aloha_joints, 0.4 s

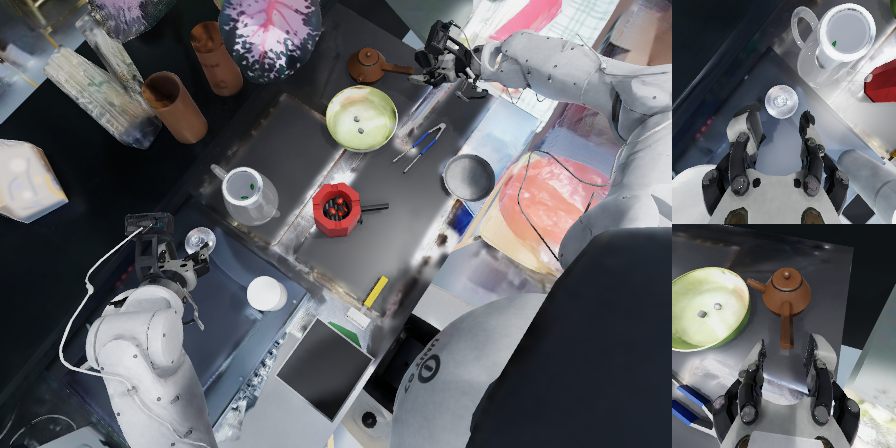R joints -74 -11 48 -60 -22 -34 -13, 441 -594 62, 83 25 -51, 29 -96 1, 55. L joints 40 -67 -55 -86 43 -17 -68, 551 80 166, 43 -49 -76, -76 -65 -1, 50. Camera 246 16 885, 14 -20 -97, -81 -58 0
[0.705, -1.173, -0.956, -1.507, 0.753, -0.289, -1.187, 0.41, -1.289, -0.185, 0.841, -1.040, -0.387, -0.600, -0.235, 0.46]

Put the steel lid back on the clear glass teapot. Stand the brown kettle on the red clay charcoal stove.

[0.681, -1.245, -0.910, -1.368, 0.813, -0.315, -1.103, 0.42, -1.133, -0.348, 0.857, -0.893, -0.502, -0.643, -0.152, 0.46]
